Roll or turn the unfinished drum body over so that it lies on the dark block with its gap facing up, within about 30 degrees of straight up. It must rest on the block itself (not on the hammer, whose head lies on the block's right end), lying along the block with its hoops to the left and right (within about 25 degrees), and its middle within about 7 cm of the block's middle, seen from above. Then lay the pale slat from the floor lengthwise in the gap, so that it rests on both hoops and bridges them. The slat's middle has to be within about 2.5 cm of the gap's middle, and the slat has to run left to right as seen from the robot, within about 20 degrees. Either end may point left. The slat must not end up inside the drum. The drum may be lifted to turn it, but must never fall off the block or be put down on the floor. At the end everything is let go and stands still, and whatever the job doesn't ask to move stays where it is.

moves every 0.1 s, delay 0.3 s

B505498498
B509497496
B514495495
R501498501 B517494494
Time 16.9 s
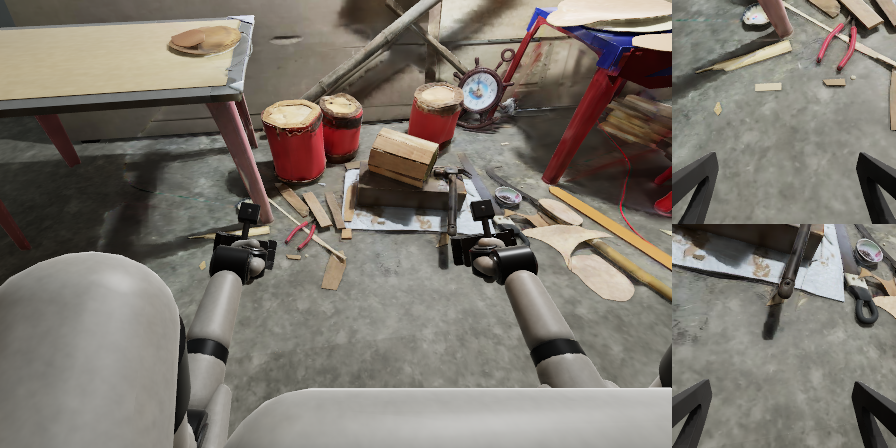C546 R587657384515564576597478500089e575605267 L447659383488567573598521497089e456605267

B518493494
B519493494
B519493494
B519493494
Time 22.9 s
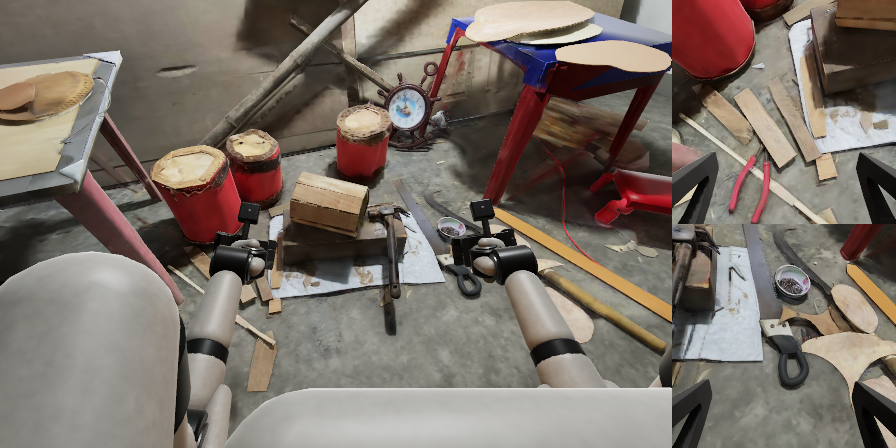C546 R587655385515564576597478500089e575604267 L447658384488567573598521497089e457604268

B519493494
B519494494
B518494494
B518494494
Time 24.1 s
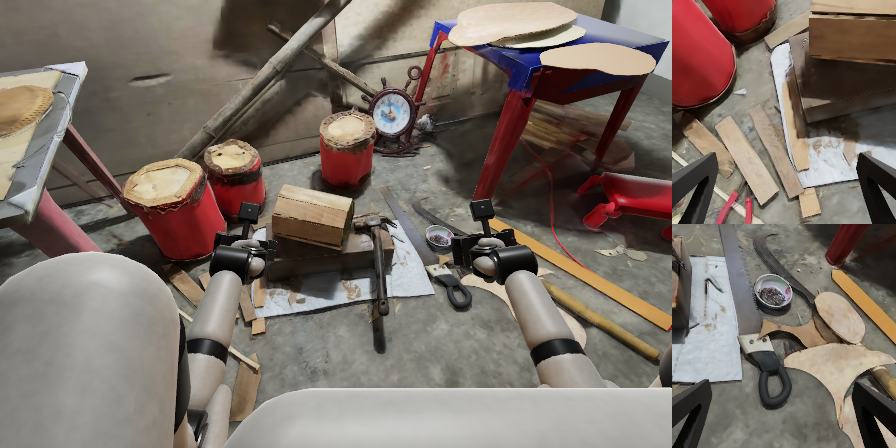C546 R585655387515564576597478500089e573603269 L445658386488567573598521497089e454603269

B519496498
B519498499
B519499500
B519499500
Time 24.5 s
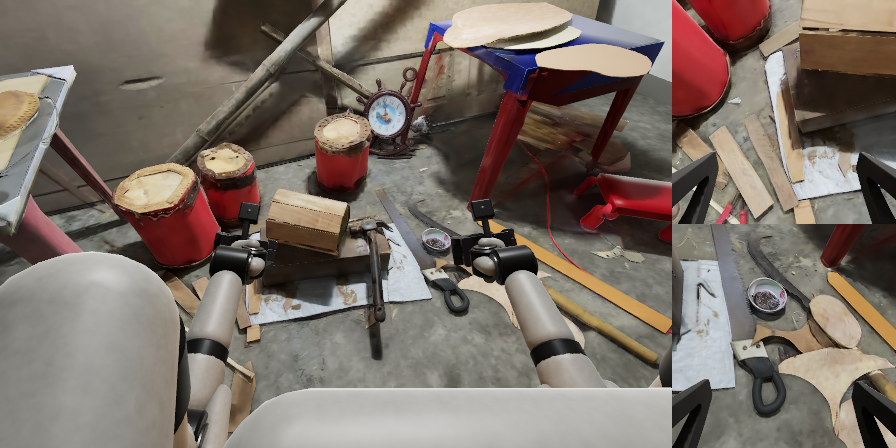C545 R588654384515564576597478499089e575603266 L448657383488567573598521497089e456603267

B519499500
B520499500
B520499500
B520499500
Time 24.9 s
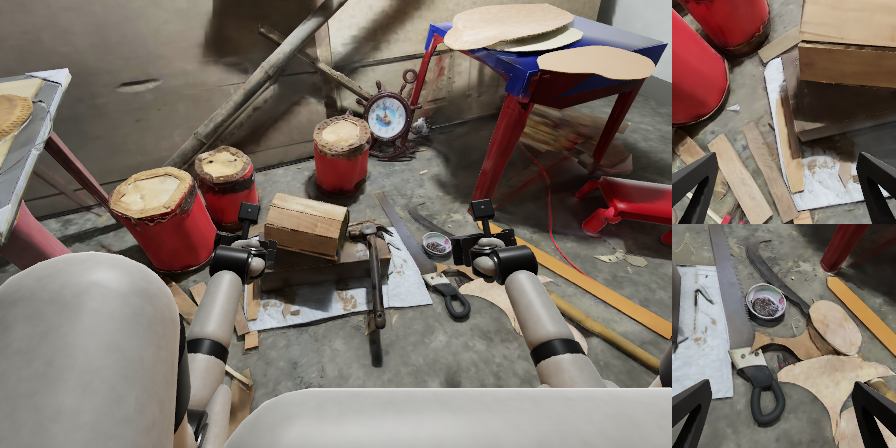C546 R587653386515564576597478500089e575602268 L446656384487567573598521498089e456602268

B520499500
B519499500
B519500500
B519500500
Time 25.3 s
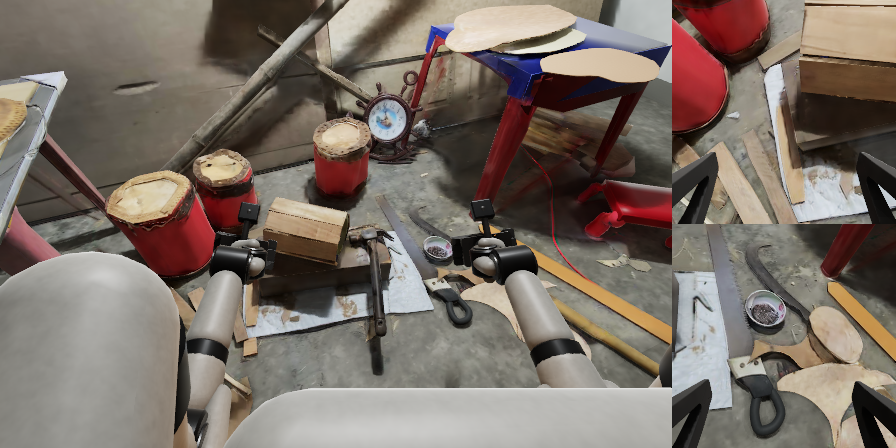C546 R585656386514564576597478500089e574605268 L445659383487567573598521498089e455605267

B519500500
B520499500
B520499500
B520499500
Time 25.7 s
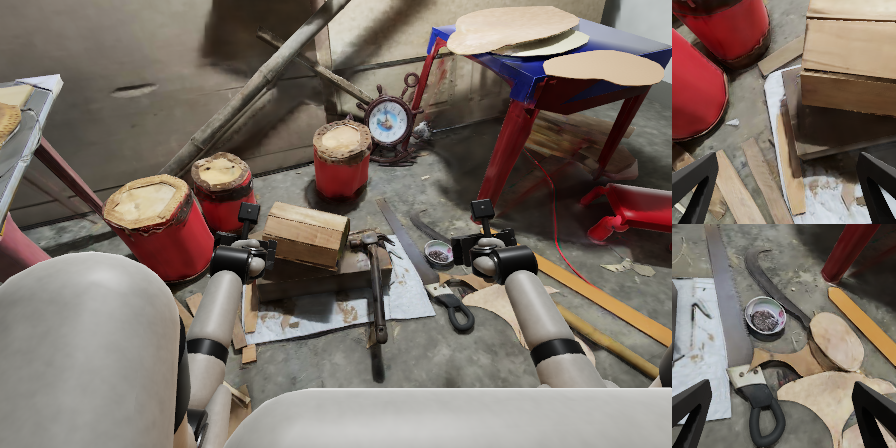C545 R583651384515564576597478500089e572599266 L443653382488567573598521497089e453599266

B520499500
B519499500
B519499499
B519499500
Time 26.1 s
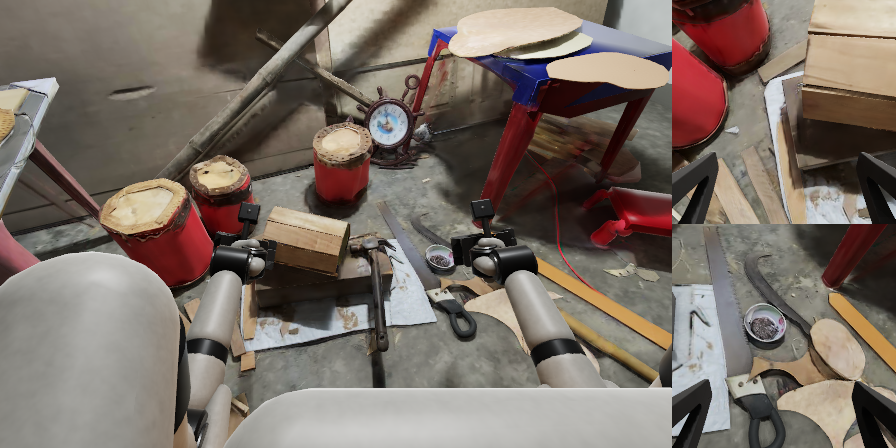C546 R586656387514564576597478501089e576604269 L446658384487567573598521499089e457604268

B519499500
B520499500
B520499500
B520499500
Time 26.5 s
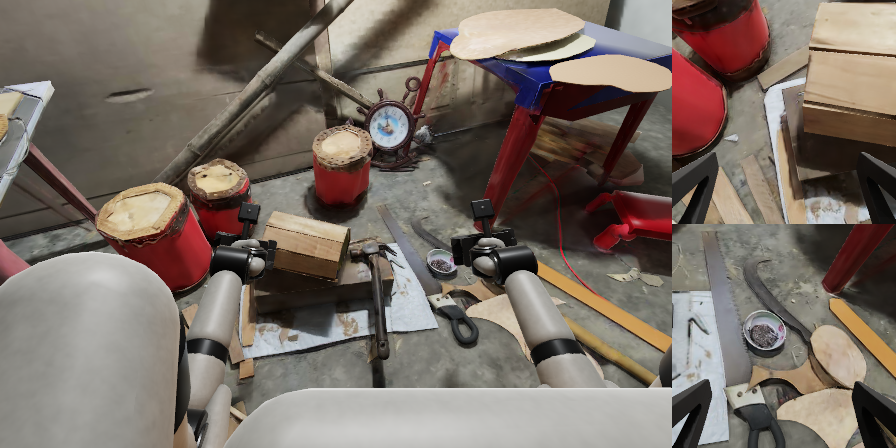C545 R589652389514564576597478501089e578601271 L449655386487567573598521498089e459601270

B520499500
B519499500
B519499500
B519500500
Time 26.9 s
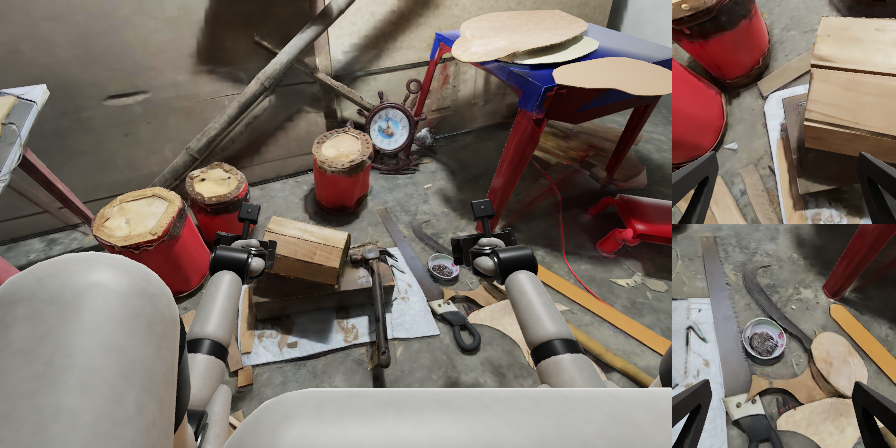C546 R585658385514564576597478500089e574606267 L445660383487567573598521498089e455606266

B519500500
B520500500
B520499500
B520499500
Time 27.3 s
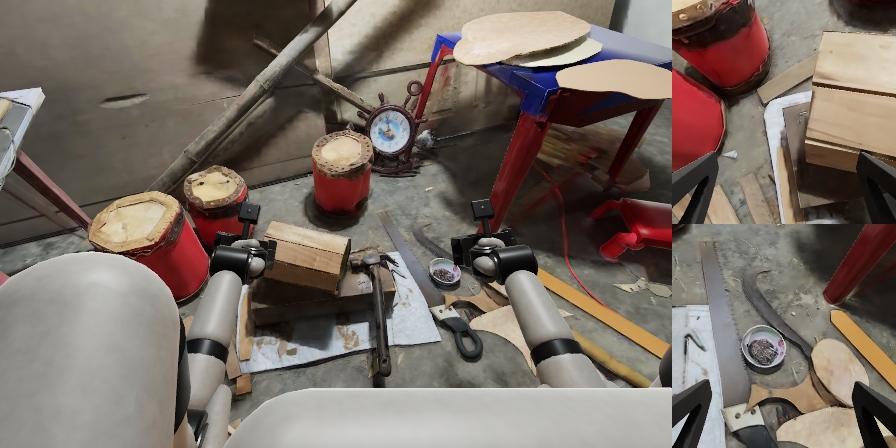C546 R585657386515564576597478500089e573606268 L445660384488567573598521497089e454606268

B520499500
B519499500
B519499500
B519499500
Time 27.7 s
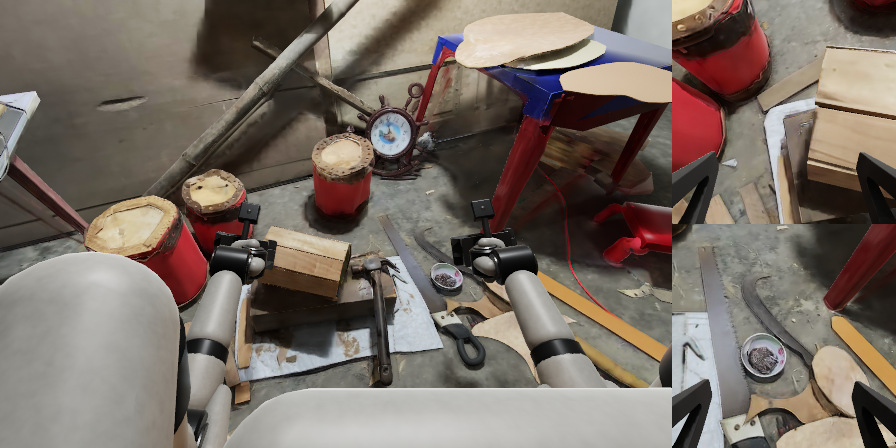C546 R586655386515564576597478500089e575604268 L446658384488567573598521497089e456604268

B519499500
B520499500
B520499500
B520499500
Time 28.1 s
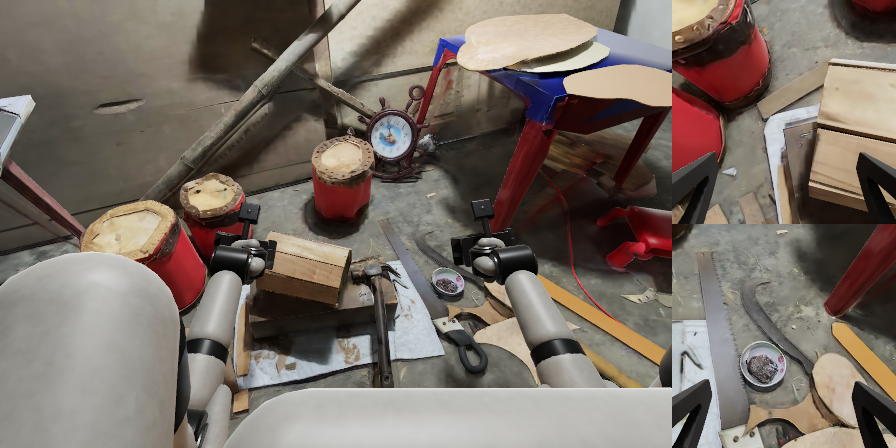C546 R585655389515564576597478500089e573604271 L445658388488567573598521497089e454604271

B520499500
B519499500
B519499500
B519500500
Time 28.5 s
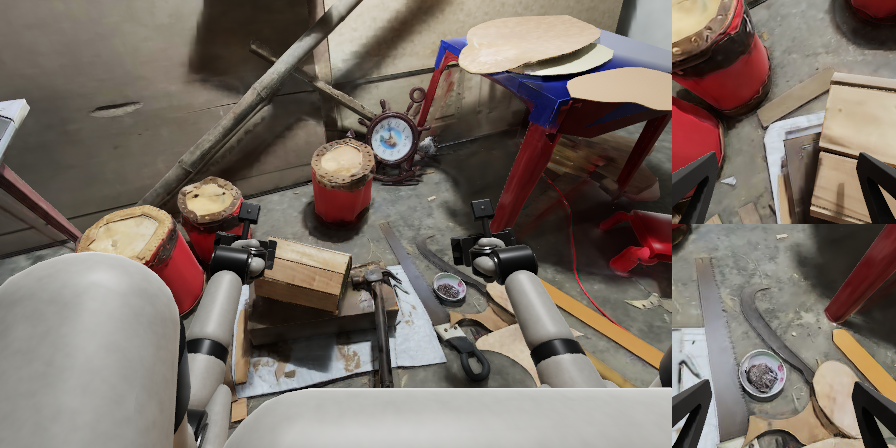C546 R591653383515564576597478500089e580601265 L451656381488567573598521497089e461601265

B514500500
B510500500
B505499500
hold
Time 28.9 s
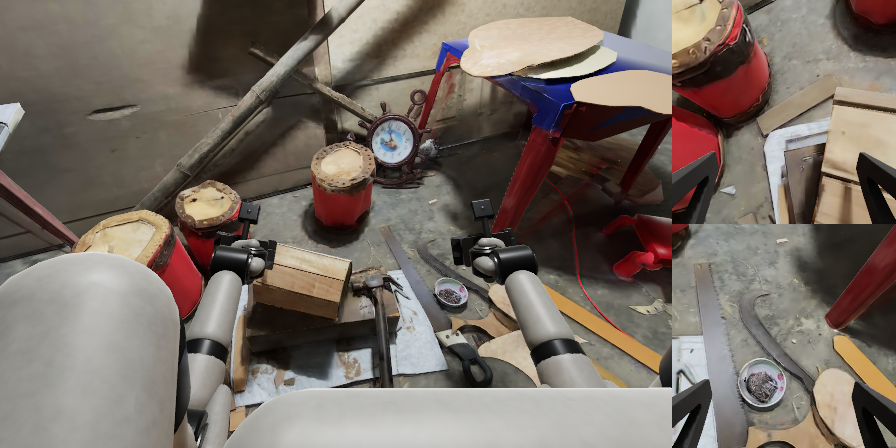C546 R587658389515564576597478500089e575606270 L447661388488567573598521497089e456606271

hold
hold
R489502495500500508500
R478504491500500516500
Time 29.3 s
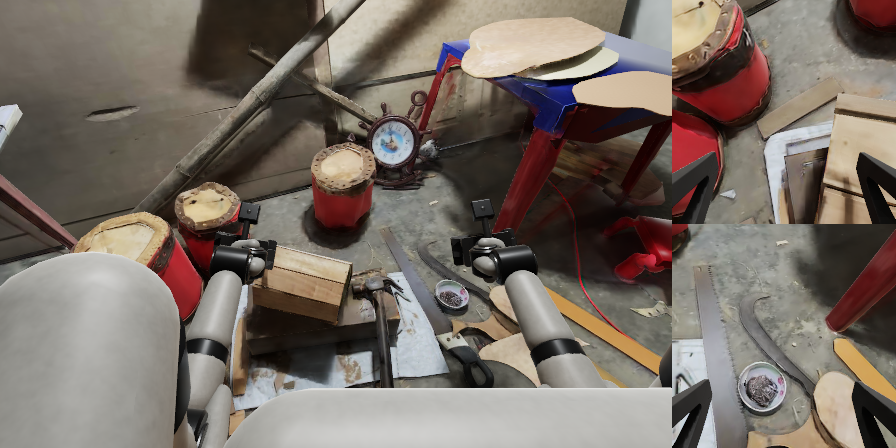C545 R588655385515564575597478499089e575604266 L448657384488567573598521496089e457603268

R473507489499500520492
R473509488498500520492
R473507489499500520492
R473505489500500520500
R473506488499500520494
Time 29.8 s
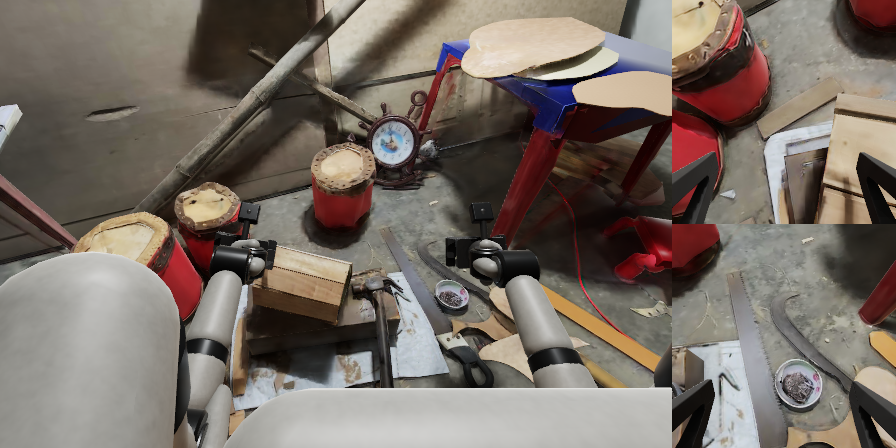C545 R579656381500566575600502499081e572606263 L448657384488567573598521496089e457603268

R473506488499500520500
R472505489499500519493
R473504489500500519495
R473504489500500520494
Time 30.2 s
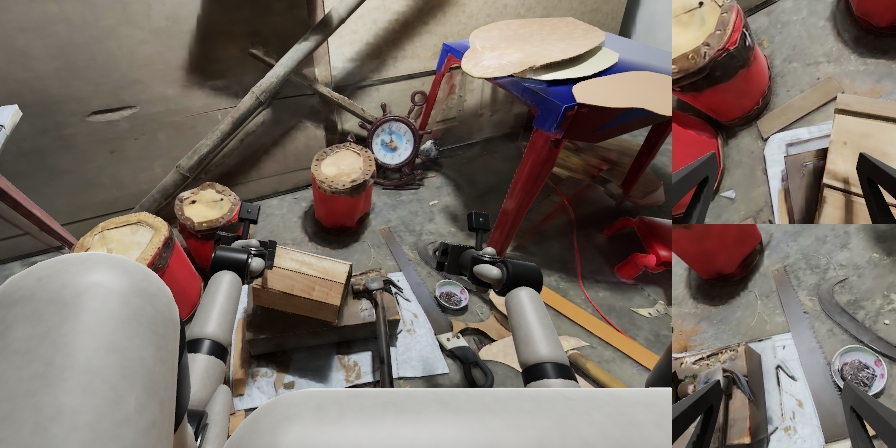C545 R568659377481564575596529499074e568608259 L448657384488567573598521496089e457603268

R474505489499501520500
R473505489499500520494
R473505489499500520495
R475508487499500520493
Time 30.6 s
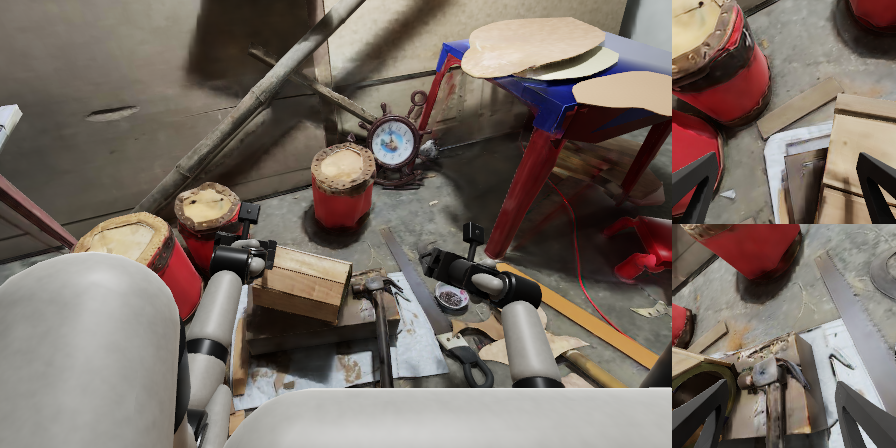C545 R557660373465557575584554499066e563610256 L448657384488567573598521496089e457603268

R474508487499500520500
R473507489498500520494
R473506490498501520500
R474506493499501520495
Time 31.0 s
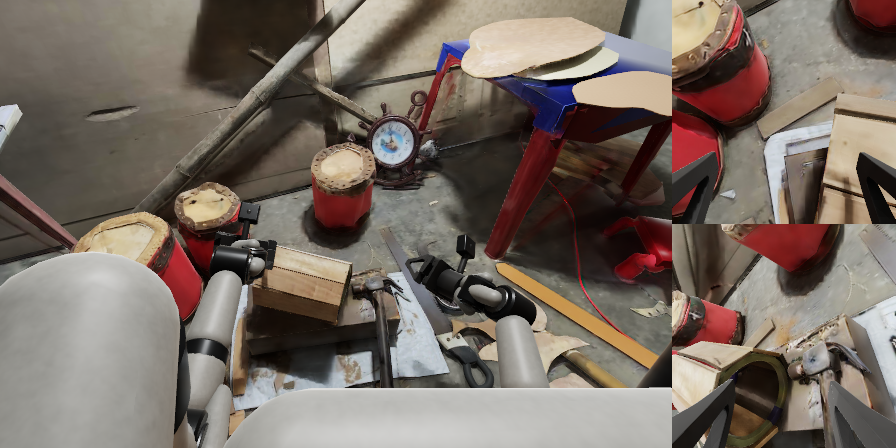C545 R546662369450545574566575499057e558611255 L448657384488567573598521496089e457603268

R473507494499500520500
R475508498499500520500
R475505502500501520500
R477502506501501518500
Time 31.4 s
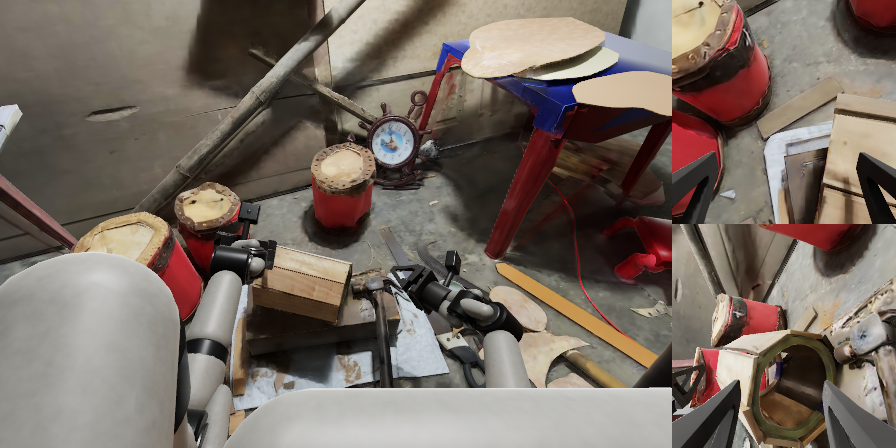C545 R535665366440531574543590497050e554611255 L448657384488567573598521496089e457603268

R481501508501501515500
R486501508500501512500
R494498506501501507500
R494497506501500506500
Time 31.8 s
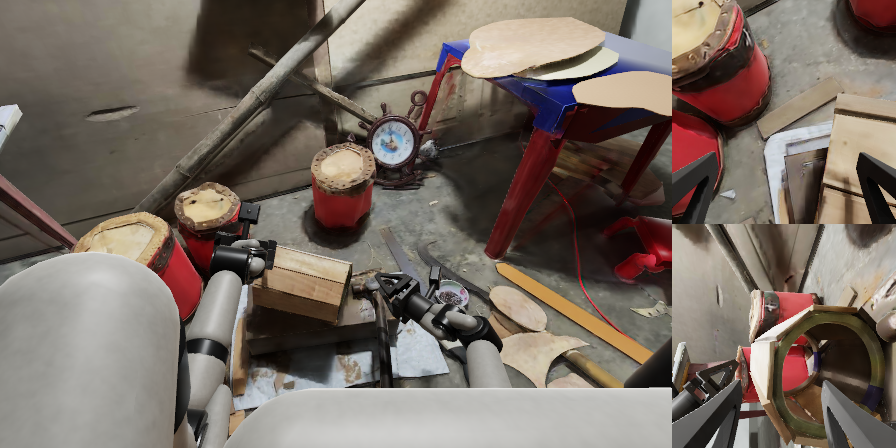C545 R525668366434516573519598496050e552609260 L448657384488567573598521496089e457603268

R494499505501500506500
R493500504500501506500
R494499504500501506500
R494499505501501506500
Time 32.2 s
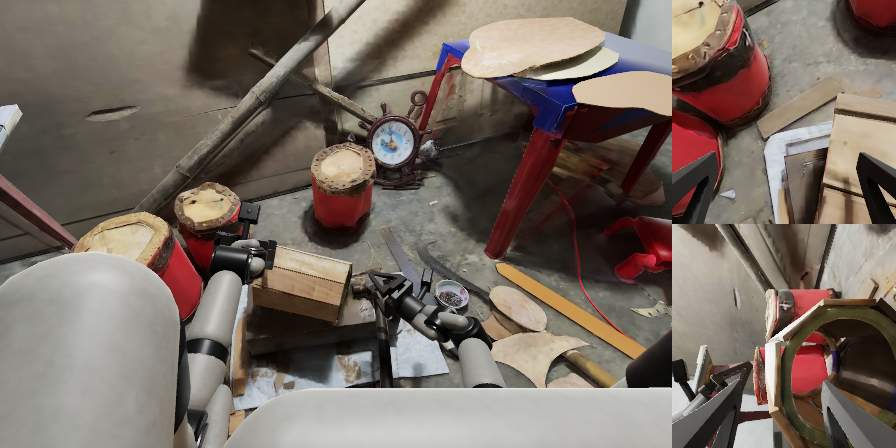C545 R522668367432510573510599496050e552608265 L448657384488567573598521496089e457603268

R494499505501501506500
R495499505501501505500
R497498504
R500497503
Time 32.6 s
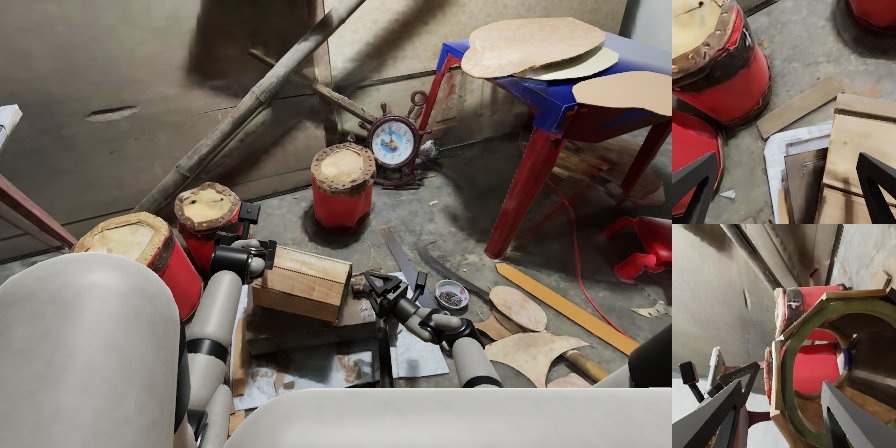C545 R519669368432505573502600495050e553606269 L448657384488567573598521496089e457603268

R501498502
hold
R501498501
R501498501
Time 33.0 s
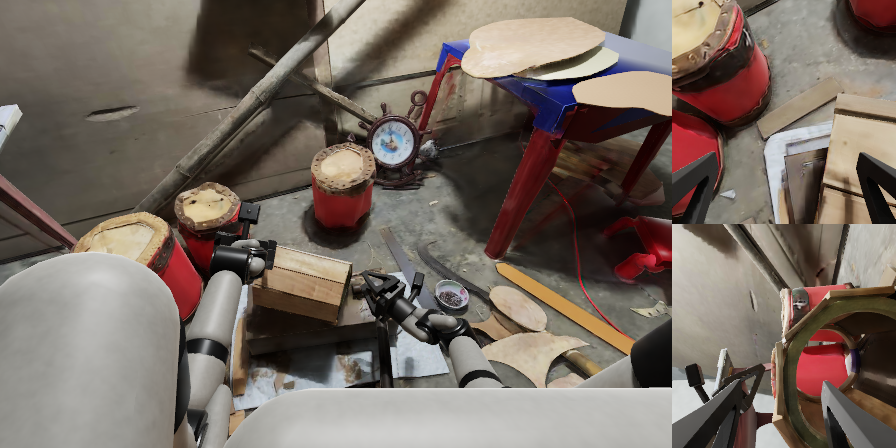C545 R518669369433502574499600496050e553605271 L448657384488567573598521496089e457603268

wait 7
R492501502499505500500
R485501505499511499500
R477503505498511500500
R477504503498509501500
R483503502498505500500
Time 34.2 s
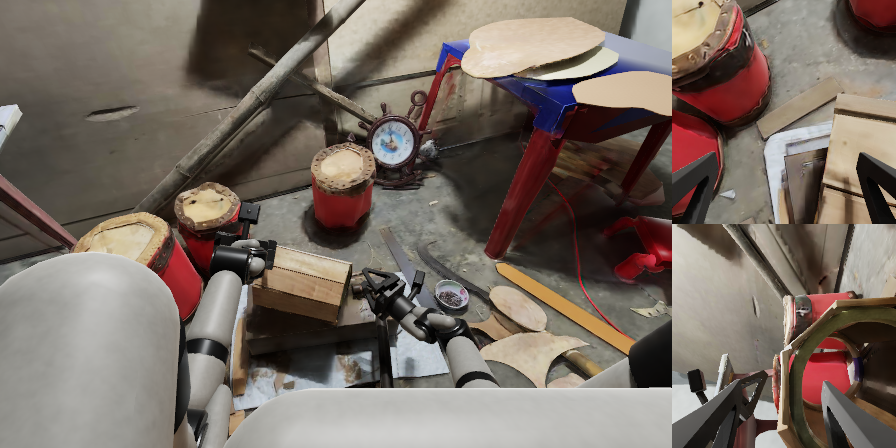C545 R517668371439502579500600497050e549606270 L448657384488567573598521496089e457603268

R485501503
R487503503
R487503503
R489500505
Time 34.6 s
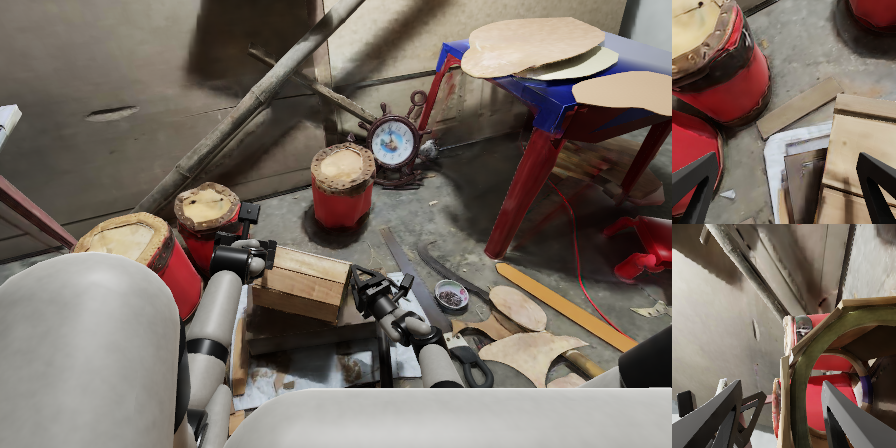C545 R512668373447502585498600497050e542606268 L448657384488567573598521496089e457603268

R491499505
R490500503
R491501502
R491500501
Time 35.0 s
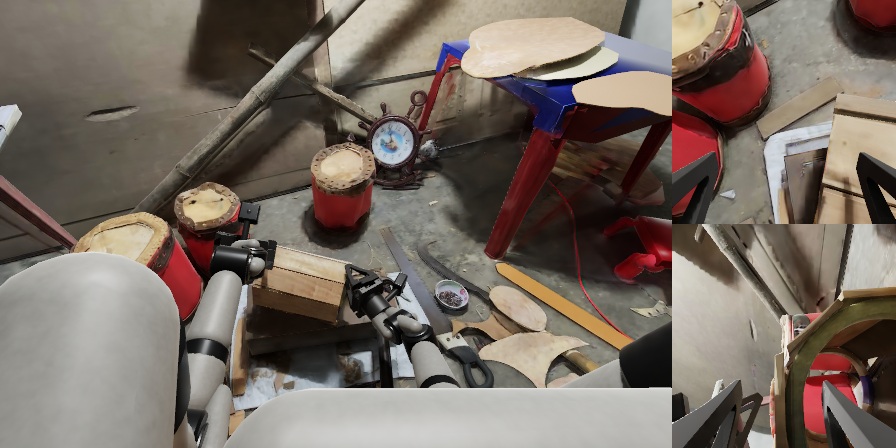C545 R508669374447503585499600496050e541605270 L448657384488567573598521496089e457603268

R495499501500499500460
R497500500500499500460
R498501500500499500464
R500498501500500500480
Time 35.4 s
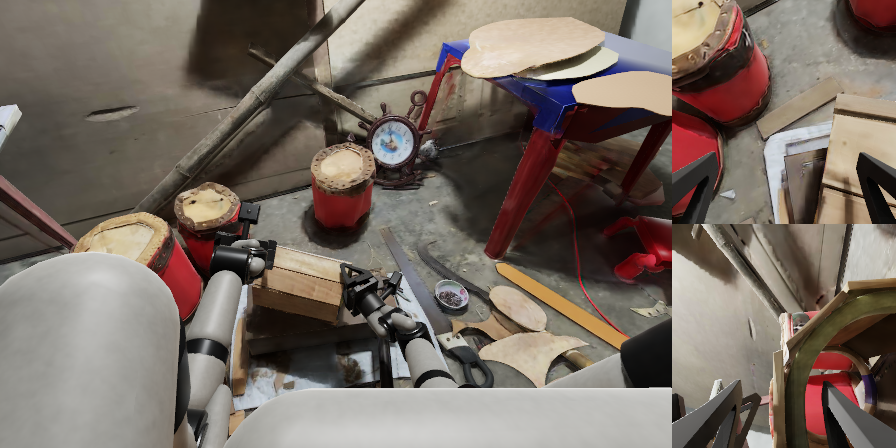C545 R505669375446503584499600495036e541604272 L448657384488567573598521496089e457603268

R499498502500500500480
R499498502500500500480
R498499501
hold
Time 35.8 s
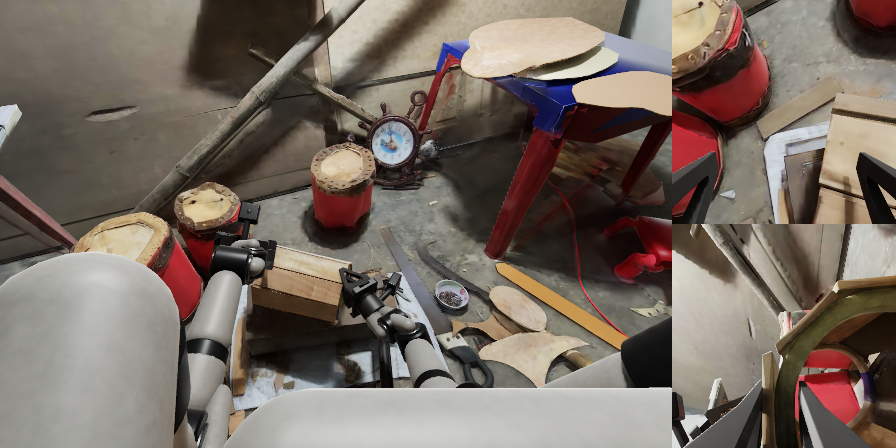C545 R505670374446504584499600495021e541604272 L448657384488567573598521496089e457603268

hold
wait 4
R499490502501495502490 L489491493502503497500
R498482504501491503490 L478483487504506494500
R499482507502486503490 L470485480505507493491
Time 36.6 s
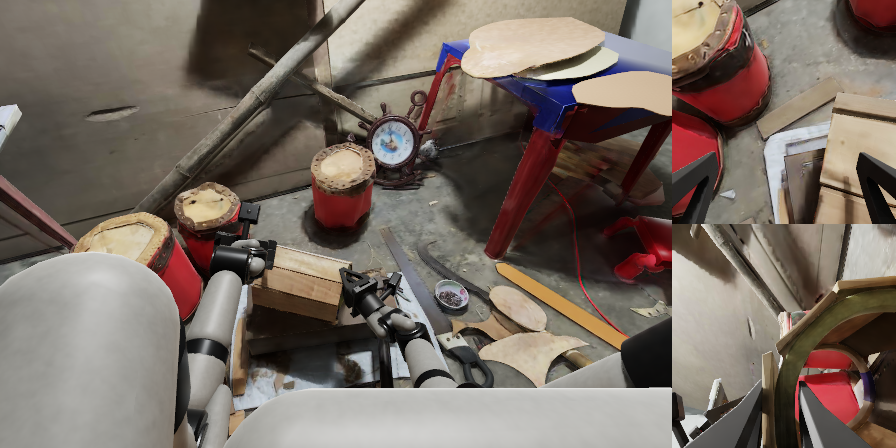C545 R505670374446504584499600495021e542603273 L448657384488567573598521496089e455603266

R500486510502484502490 L475492477505508493491
R499489511502483502490 L487500478504509491491
R501490513502483501490 L491503481504509491500
R501492514503485500490 L494507484506509492494
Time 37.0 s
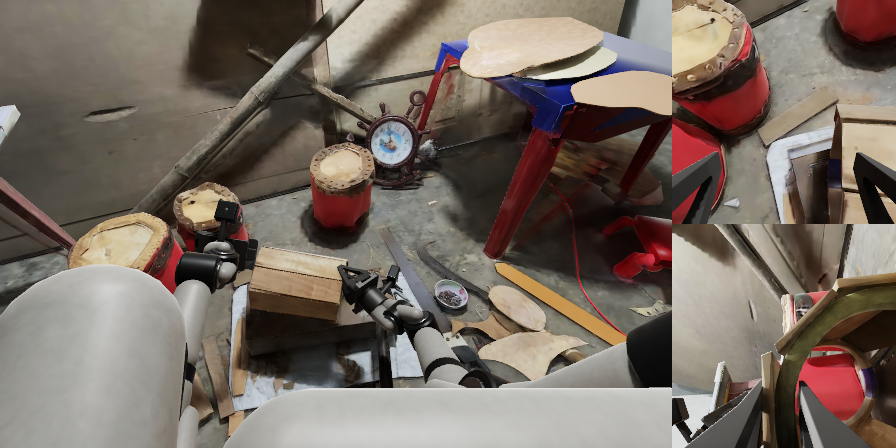C545 R503667374434504575498600493021e546602277 L440651380500563578599513489083e449604260

R500499509502490502490 L499511489503506496500
R498503506501491503490 L500515487502506495500
R499505503500493503490 L501509492502504496500
R499504507501492501490e496514511 L496509490504504496500
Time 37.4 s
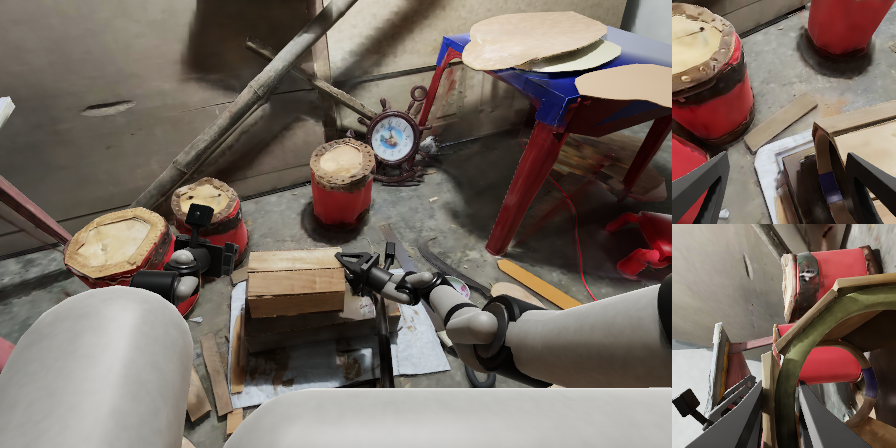C546 R501660375418504557501600494021e553593290 L435647369516556581598503479073e443606245

R501503509502493503490e495516511 L501509492502504496500
R500503509501493500490e493515512 L498513488503505495500
R499502508501494503490e494517510 L501510492502504496500
R494498509501495506490 L500508495
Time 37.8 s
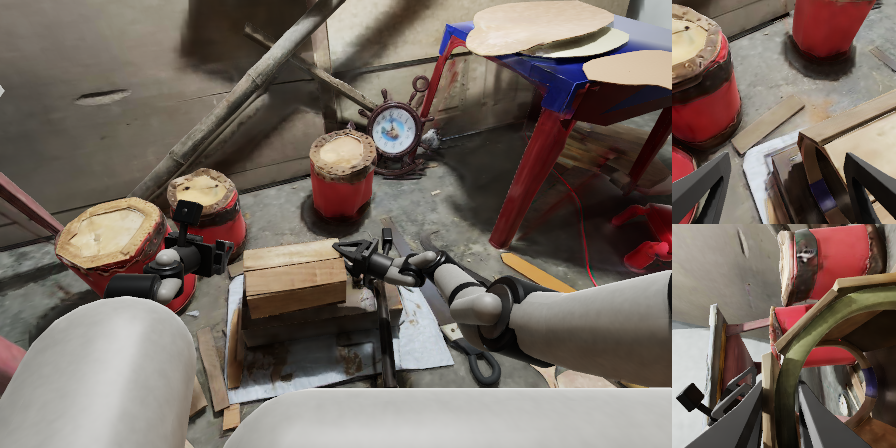C546 R497652377411506546503600494021e551587295 L433638366524552582596497473073e438604242

R496503506501496504490 L503510492502505496492
R500511504501496501490 L499511487505508493492
R501509503 L498516481505508492491
R501506502 L500517481505509492500
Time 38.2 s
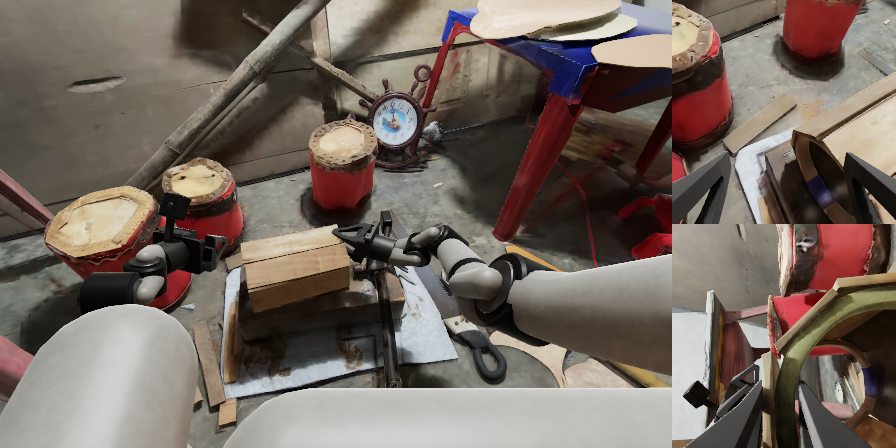C546 R497645379409505541503600494021e550584298 L433631365531548582595494468071e436604240

R501504500500500501530 L499515481504509491494
R501503499500500500530 L497512482505508492500
R502503498500500500526 L500512484505508492493
R502503498500501500507 L501513484505508491495
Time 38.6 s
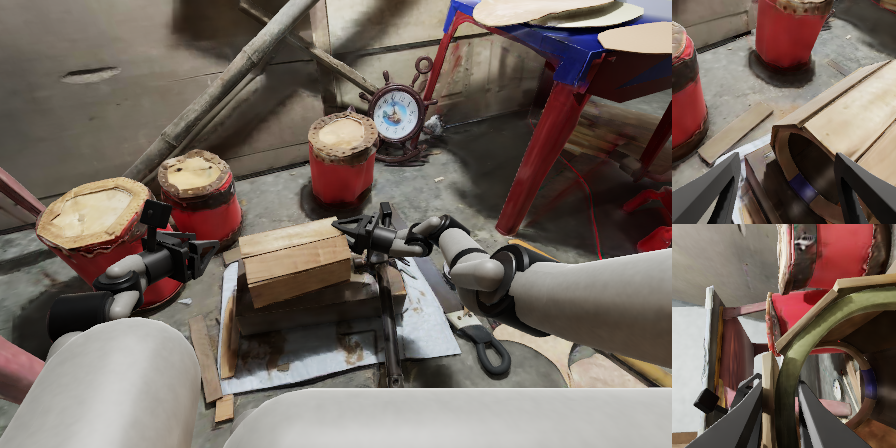C546 R494641379407504537502600496024e548582299 L430630355546536581589486456059e435604231

R515503496499504500500 L503513486505508491500
R525503495499505500500 L506513487505508491500
R523502494499505500500 L507504493503505494500
R528497496500509500500e477550457 L505500497504505494500e501501506
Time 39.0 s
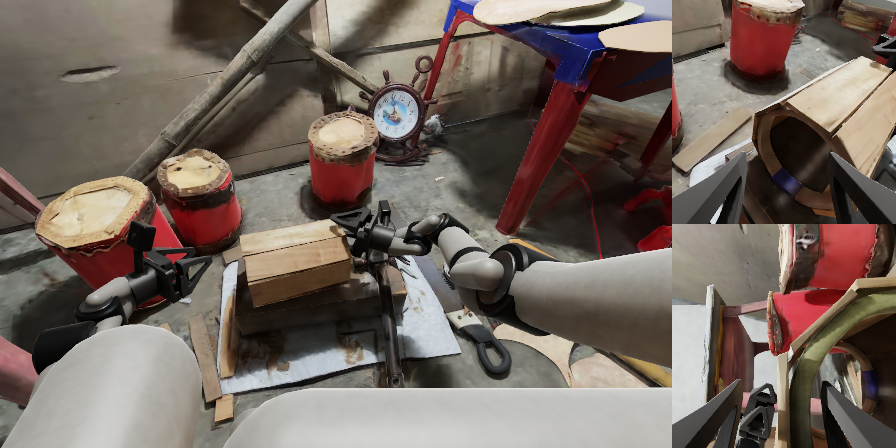C546 R494640379407503537502600496049e549582298 L430635349558524577581481445052e436603230

R533493496500512501500e466562447 L509503496506508493500e501507509
R540496491498517500500e460557445 L511517493506508491500
R542502486496520501500e462539454 L513522492505508490500
R539502489497520501500e468522467 L513517494505509490500
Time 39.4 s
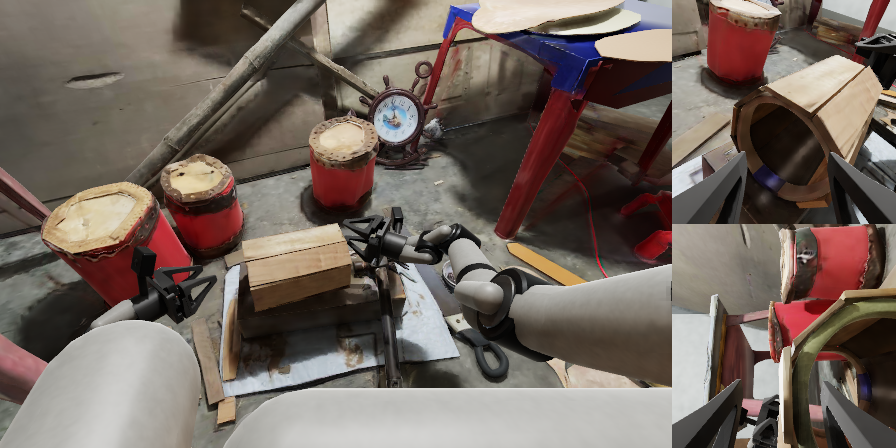C546 R510641379410503544502600498049e555588291 L440640345567516573574477437052e445604231

R531499492498517501500 L512512497507509491500
R517498496499510501500 L507505500505505495500
R516500496499509501500 L508506500503504495500
R520499496498510501500 L508508498504505494500
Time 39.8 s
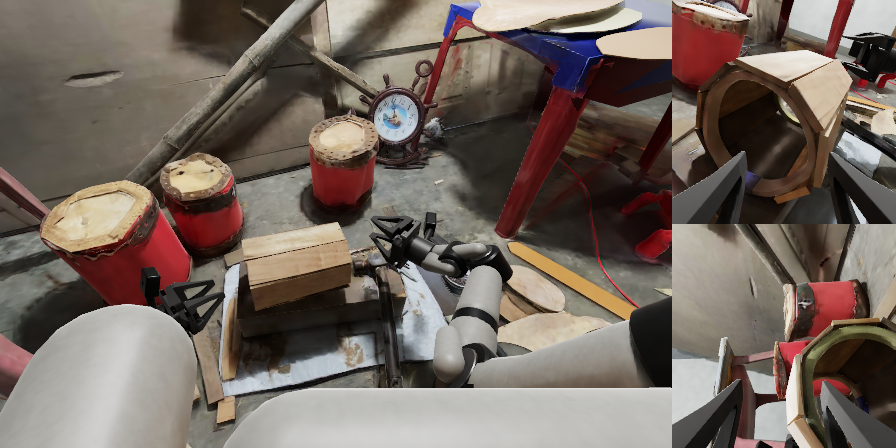C545 R522634383426503567501600496049e537597282 L439646346577501564562473426052e442602245

R523500495498511500500 L509510497504505494500e498498522
R512503496498506500500e496507491 L507504500503503496500e494498512
R509503497499505501500e499509491 L504501501503503498500
R512506496499505499500 L500501500503502498500e497498514
